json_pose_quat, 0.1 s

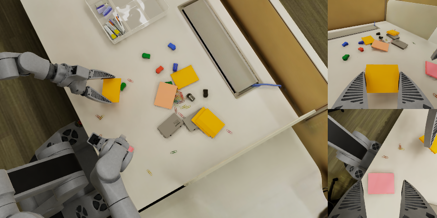R 271 -78 75, -7 21 -98, 87 49 5, 116. L 368 148 73, 63 -41 -66, -54 -84 2, 98. Camera 364 -300 1330, 12 21 -97, 88 -48 0
{"right": {"position": [0.271, -0.078, 0.075], "rotation": [0.081, -0.499, -0.860, -0.074], "gripper": 0.116}, "left": {"position": [0.368, 0.148, 0.073], "rotation": [0.122, 0.876, -0.252, 0.393], "gripper": 0.098}}

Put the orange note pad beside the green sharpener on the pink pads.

{"right": {"position": [0.303, -0.074, 0.081], "rotation": [0.112, -0.534, -0.832, -0.102], "gripper": 0.102}, "left": {"rotation": [0.123, 0.876, -0.252, 0.392], "gripper": 0.089}}
